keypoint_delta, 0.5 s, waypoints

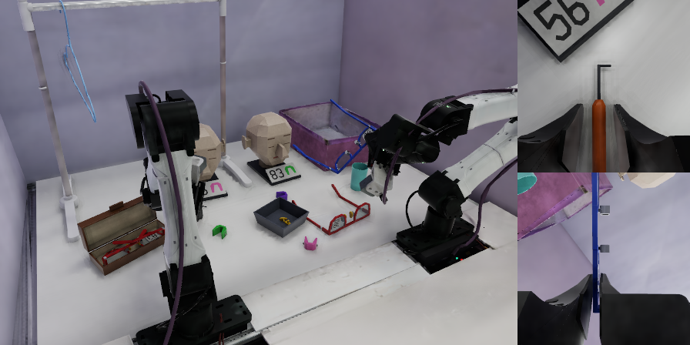R 283 398 873, -43 45 78, -84 -53 -15, 4. L -166 591 835, 30 53 79, 94 -2 -34, 31. Camera 610, 0 49 87, 100 -1 0

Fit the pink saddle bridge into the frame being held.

R502504502504497503512503505 L520460490504500498496500502
